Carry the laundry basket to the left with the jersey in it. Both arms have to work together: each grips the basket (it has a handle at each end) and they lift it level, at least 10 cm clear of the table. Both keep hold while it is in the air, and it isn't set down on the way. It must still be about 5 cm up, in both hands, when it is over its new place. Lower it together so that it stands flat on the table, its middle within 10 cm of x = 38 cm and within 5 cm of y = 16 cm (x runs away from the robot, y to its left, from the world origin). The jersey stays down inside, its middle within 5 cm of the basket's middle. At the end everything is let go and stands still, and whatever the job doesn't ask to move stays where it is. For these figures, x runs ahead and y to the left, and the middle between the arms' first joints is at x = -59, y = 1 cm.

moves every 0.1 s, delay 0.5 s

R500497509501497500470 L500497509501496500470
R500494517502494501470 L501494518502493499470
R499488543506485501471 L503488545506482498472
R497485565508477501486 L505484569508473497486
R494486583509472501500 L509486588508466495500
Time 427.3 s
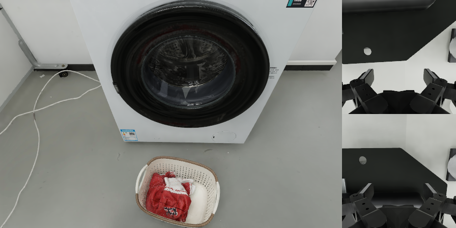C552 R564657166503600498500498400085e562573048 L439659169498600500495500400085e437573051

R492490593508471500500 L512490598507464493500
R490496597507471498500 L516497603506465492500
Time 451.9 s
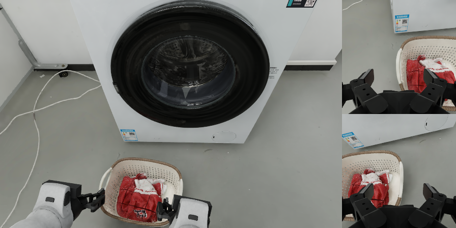C552 R505671296496577564597517485085e540603149 L432672310511574567599500484085e430604157

R499500503
R499500503
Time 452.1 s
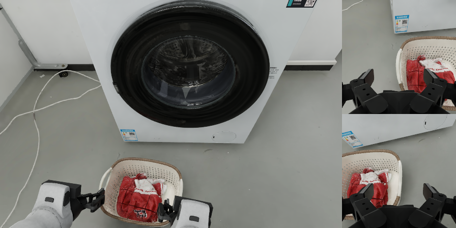C552 R506672296497577564597517485085e540602148 L432671310511574567599500484085e430603157

R499500503
R499500503
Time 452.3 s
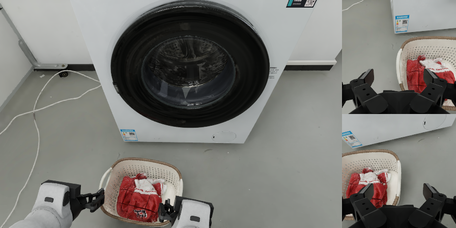C552 R506672296497577564597517484085e540602149 L432671310511574567599500484085e430603156

R499500503
R499500503
R498500503
R498501503
R498501502
R499502502
R499502502
R500502502
hold
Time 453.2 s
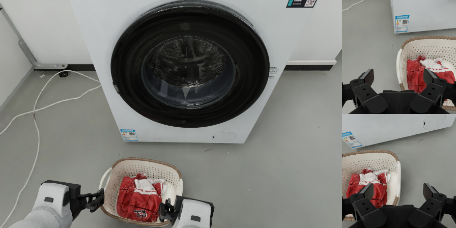C552 R506671297497577564597517484085e540602149 L432672310511574567599500484085e430603156

hold
hold
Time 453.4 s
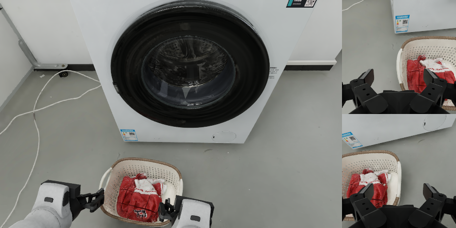C552 R506671297497577564597517485085e540603149 L432672310511574567599500484085e430603156

hold
hold
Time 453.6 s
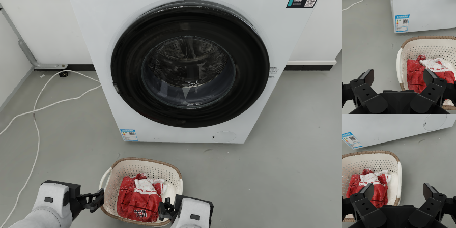C552 R506672297497577564597517485085e540603149 L432672309511574567599500484085e430603156

done
